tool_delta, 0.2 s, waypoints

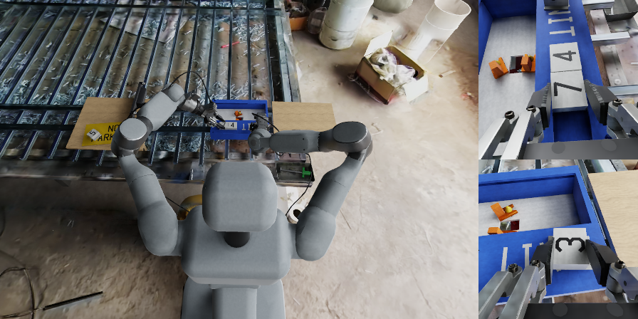R 131 1045 837, 10 64 76, 99 -1 -13, 38. L -53 1054 837, 71 71 0, 0 0 -100, 38. Camera 1206, 2 86 51, 100 -3 0

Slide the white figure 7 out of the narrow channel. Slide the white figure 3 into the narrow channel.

R520504484501500499462 L489500489500500500462
